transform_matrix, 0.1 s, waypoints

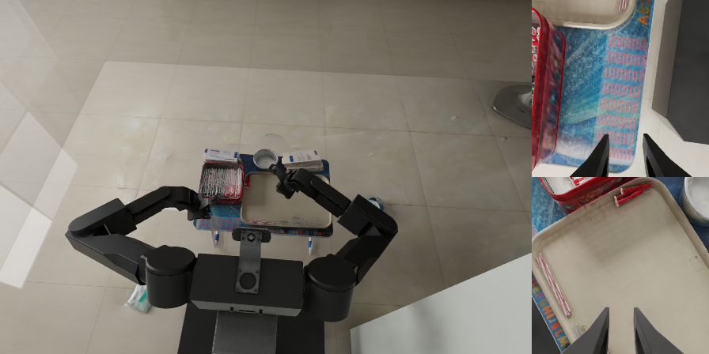R 447 -73 139, 23 41 -88, 87 -49 0, 19. L 331 210 98, 6 -42 -90, -99 -15 1, 26. Camera -180 -43 1248, 52 2 -85, 7 -100 1
right matrix: 0.431 0.873 0.229 0.447 0.772 -0.488 0.407 -0.073 0.466 0.001 -0.885 0.139; gripper: 0.019
left matrix: 0.139 -0.989 0.059 0.331 -0.894 -0.151 -0.423 0.210 0.427 0.006 -0.904 0.098; gripper: 0.026

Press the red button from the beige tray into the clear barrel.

right matrix: 0.430 0.874 0.225 0.445 0.778 -0.485 0.400 -0.072 0.459 0.003 -0.889 0.142; gripper: 0.020
left matrix: 0.137 -0.989 0.061 0.331 -0.894 -0.150 -0.422 0.210 0.426 0.003 -0.905 0.099
